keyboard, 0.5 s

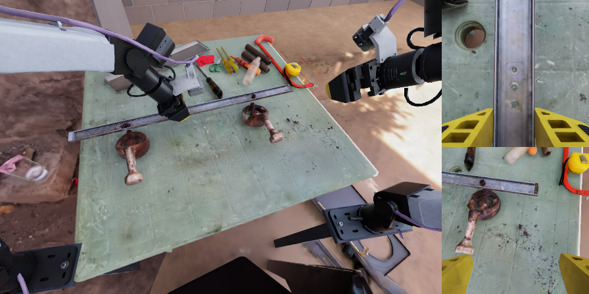R 295 264 348, -33 75 58, 87 -1 50, 74. L -87 415 387, 46 87 19, 35 2 -94, 32. Camera 481, 5 85 53, 100 -6 0

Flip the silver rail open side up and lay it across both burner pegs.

L> x32
